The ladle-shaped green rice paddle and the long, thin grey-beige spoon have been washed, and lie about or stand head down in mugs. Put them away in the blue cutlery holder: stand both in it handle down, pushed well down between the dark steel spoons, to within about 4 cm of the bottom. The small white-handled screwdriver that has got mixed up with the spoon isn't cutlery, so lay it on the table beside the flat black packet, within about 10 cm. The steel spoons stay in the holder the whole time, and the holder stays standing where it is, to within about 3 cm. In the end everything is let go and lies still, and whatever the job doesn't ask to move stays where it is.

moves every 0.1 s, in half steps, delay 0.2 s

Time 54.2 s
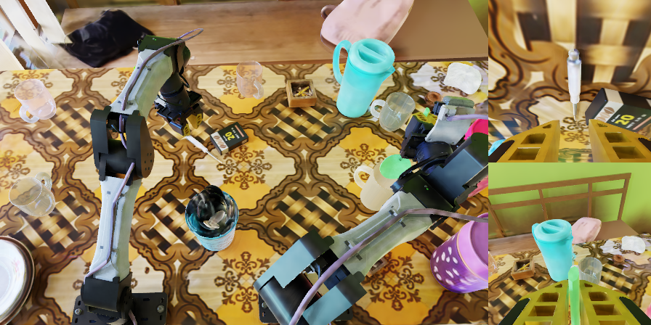C561 R587647359515520597599504484007 L462707387522596481564500577023

R485502493496498506494
R487502493496498506494
R490498495
R490496495
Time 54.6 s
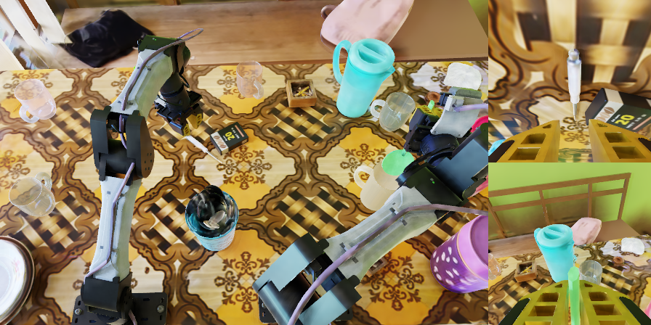C561 R587643359515521597599506484007 L462707387522596481564500577023

R490492497
R492490497
R494490498
R496492500
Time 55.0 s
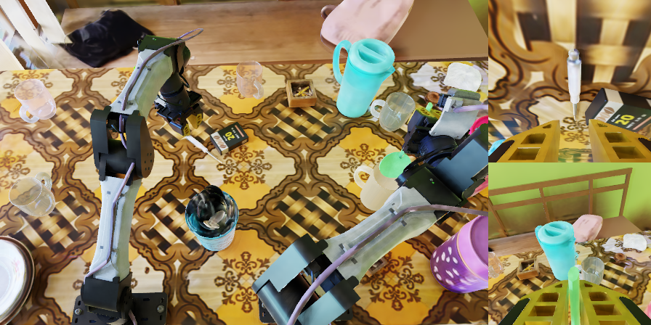C561 R586644358514523596598507484007 L462707387522596481564500577023

R498496500
hold
hold
hold
